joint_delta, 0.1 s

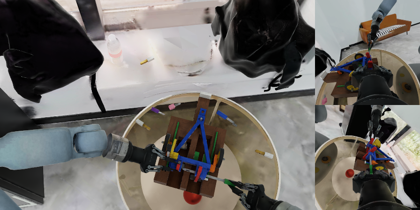R joints -136 -12 75 116 21 13 -18, 390 -135 171, 29 74 -61, 85 10 52, 13. L joints -28 -17 88 -117 -48 -8 23, 366 51 200, 20 -86 -47, -97 -11 -19, 19. Camera 129 17 1232, 37 15 -92, 39 -92 0

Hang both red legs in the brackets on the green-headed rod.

R499493500501503495504495 L500502500498505499497495
